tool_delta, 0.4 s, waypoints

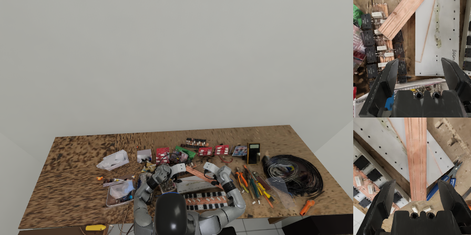R 223 1051 421, -18 97 14, 56 -2 83, 66. L 0 1048 442, 57 81 13, 21 1 -98, 65. Camera 1134, -1 74 68, 100 2 0

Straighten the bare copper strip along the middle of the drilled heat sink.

R502505512502492494499 L517492529493492511499
